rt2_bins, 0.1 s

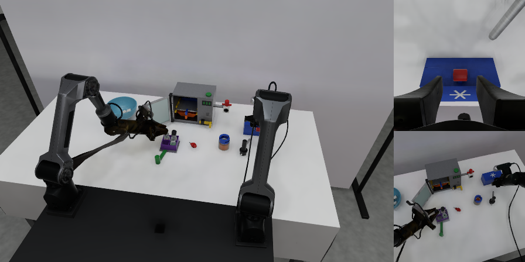R 497 -328 89, 47 2 -88, -3 100 0, 41. L 410 80 85, 47 -79 -38, 86 51 0, 21. Camera -498 -229 888, 75 13 -65, 18 -98 0

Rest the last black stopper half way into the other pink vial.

0 128 128 128 128 128 128 148 129 128 126 128 128 128 214
